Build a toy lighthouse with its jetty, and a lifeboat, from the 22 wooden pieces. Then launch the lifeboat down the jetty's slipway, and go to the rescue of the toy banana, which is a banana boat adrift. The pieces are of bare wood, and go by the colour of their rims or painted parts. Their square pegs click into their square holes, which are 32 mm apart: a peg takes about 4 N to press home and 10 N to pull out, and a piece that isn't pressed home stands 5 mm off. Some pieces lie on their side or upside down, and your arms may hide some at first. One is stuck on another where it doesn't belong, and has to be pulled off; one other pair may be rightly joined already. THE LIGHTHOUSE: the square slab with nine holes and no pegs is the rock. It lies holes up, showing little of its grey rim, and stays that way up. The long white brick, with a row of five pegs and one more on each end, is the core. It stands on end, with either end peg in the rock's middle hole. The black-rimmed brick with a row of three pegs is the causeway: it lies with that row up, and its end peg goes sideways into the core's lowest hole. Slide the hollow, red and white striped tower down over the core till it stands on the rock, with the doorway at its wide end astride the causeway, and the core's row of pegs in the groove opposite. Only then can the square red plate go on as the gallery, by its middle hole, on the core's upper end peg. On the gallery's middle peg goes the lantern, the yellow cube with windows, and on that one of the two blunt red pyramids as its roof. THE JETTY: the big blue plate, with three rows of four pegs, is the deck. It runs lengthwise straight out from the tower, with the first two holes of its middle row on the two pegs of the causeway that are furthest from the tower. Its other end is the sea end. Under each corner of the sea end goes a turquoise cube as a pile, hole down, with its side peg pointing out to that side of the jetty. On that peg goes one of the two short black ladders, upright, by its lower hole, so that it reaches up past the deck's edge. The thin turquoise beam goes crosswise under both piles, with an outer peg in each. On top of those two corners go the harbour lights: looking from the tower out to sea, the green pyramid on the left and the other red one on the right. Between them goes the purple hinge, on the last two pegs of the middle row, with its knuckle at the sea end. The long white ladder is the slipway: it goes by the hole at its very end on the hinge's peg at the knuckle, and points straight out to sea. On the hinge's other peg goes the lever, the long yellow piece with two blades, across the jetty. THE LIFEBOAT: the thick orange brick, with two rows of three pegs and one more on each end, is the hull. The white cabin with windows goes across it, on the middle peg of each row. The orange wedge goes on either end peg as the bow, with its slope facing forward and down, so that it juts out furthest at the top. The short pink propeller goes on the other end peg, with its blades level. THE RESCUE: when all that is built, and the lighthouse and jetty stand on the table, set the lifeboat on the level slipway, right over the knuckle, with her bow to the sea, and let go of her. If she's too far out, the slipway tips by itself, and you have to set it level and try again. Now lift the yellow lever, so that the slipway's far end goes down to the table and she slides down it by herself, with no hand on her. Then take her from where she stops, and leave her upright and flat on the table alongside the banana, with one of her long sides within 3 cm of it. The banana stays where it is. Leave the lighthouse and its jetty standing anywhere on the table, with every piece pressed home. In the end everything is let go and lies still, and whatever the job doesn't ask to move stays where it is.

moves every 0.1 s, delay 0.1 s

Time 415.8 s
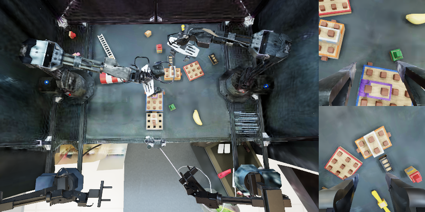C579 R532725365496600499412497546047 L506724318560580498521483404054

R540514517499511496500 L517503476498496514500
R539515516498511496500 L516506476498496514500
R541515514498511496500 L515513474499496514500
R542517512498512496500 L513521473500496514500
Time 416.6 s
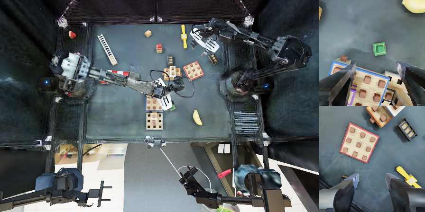C579 R558728373495600501427496568047 L513734301532595502536490407054

R528518501497508496500 L505523484502497509500
R523517499497506497500 L504520490502497506500
R521517497497505496500 L504518494502497504500
R521517498497506496500 L504518496502498503500
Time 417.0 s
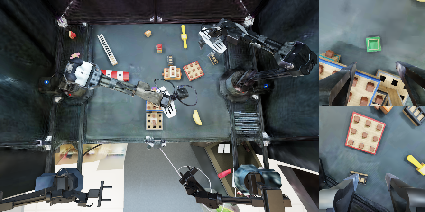C579 R566730373495600502433496574047 L514741297523597505540495408054

R519517498496505496500 L503517496501498503500
R516516499496504496500 L503513496
R513515498496503496500 L502511496501499502500
R512514497496503496500 L503510496
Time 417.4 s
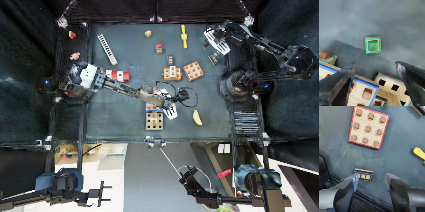C579 R571731373495600502437496578047 L514746296521598506541497409054

R512514498497503496500 L502510496501499502500
R512514498496503497500 L502510496
R511514498496502496500 L502509497501498502500
R508514499496502496500 L502505498
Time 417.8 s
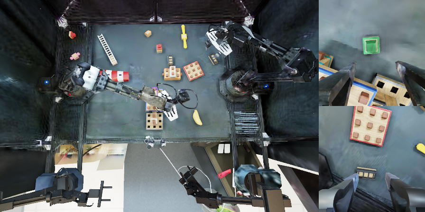C579 R573732373495600502440496580047 L514749295519598507542498409054

R505512498496500496500 L501504498
R505512498496500496500 L501502499
R505512498496500496500 L502501499
R504512498496500496500 L502502498
